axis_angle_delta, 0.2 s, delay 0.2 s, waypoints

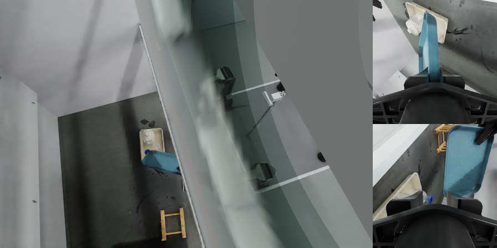R 440 -132 190, 59 70 -40, 20 35 92, 42. L 487 124 235, 59 -60 -55, 21 77 -61, 14. Camera 522 328 1325, -13 -37 -92, -94 33 0

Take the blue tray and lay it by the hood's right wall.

right position: 0.0 0.0 0.1; rotation: -0.41 0.81 0.42 0.4; gripper: 4.2
left position: -1.0 -6.6 -0.9; rotation: -0.89 0.26 -0.37 9.7; gripper: 0.0
